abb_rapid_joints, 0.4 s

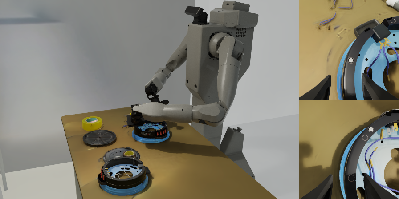R joints -21 -39 55 113 12 -31 69, 349 16 80, -19 53 -82, 94 34 0, 42. L joints 29 32 -44 -85 -2 13 74, 546 37 75, -15 -67 -73, -98 21 0, 42. Camera 1059 1696 882, -33 -88 -34, -94 35 0
T_ROB_R: MoveAbsJ [-20.9,-39.1,54.7,113.3,11.7,-30.6,69.2], vmax, fine, tool0;
T_ROB_R: g_MoveTo 41.9;
T_ROB_L: MoveAbsJ [29.4,31.9,-44.1,-84.5,-2.5,13.4,73.9], vmax, fine, tool0;
T_ROB_L: g_MoveTo 41.8;

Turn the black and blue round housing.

T_ROB_R: MoveAbsJ [-20.1,-38.5,55.2,111.4,12.1,-29.1,68.2], vmax, fine, tool0;
T_ROB_L: MoveAbsJ [28.8,30.6,-44.6,-82.5,-3.0,12.0,72.5], vmax, fine, tool0;
T_ROB_L: g_MoveTo 41.5;
